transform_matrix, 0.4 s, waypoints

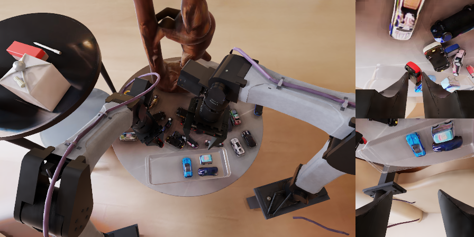R 202 -39 162, -7 18 -98, -52 -84 -12, 65. L 272 74 57, 5 -22 -97, 32 -92 22, 18. Camera 20 75 738, 42 -11 -90, -27 -96 0
right matrix: 0.850 -0.523 -0.068 0.202 -0.506 -0.844 0.176 -0.039 -0.149 -0.115 -0.982 0.162; gripper: 0.065
left matrix: 0.947 0.318 0.047 0.272 0.320 -0.921 -0.220 0.074 -0.027 0.223 -0.974 0.057; gripper: 0.018

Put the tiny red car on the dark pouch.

right matrix: 0.543 -0.838 -0.048 0.270 -0.702 -0.485 0.521 -0.029 -0.460 -0.249 -0.852 0.211; gripper: 0.070
left matrix: 0.913 0.230 0.338 0.275 0.388 -0.747 -0.540 0.052 0.128 0.624 -0.771 0.113; gripper: 0.000
